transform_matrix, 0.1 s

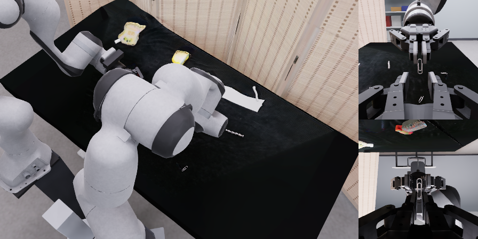R 437 -15 190, 0 98 -18, -100 0 1, 7. L 440 38 167, 0 -99 -17, -100 0 0, 27. Camera -70 -540 1130, 43 33 -84, 60 -80 0
right matrix: -0.006 -1.000 -0.004 0.437 -0.176 -0.003 0.984 -0.015 -0.984 0.006 -0.176 0.190; gripper: 0.007
left matrix: -0.004 -1.000 0.001 0.440 -0.172 0.000 -0.985 0.038 0.985 -0.004 -0.172 0.167; gripper: 0.027

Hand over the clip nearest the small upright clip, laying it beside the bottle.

right matrix: -0.005 -1.000 -0.005 0.437 -0.178 -0.004 0.984 -0.015 -0.984 0.006 -0.178 0.190; gripper: 0.000
left matrix: -0.002 -1.000 -0.001 0.437 -0.173 0.001 -0.985 0.023 0.985 -0.001 -0.173 0.160
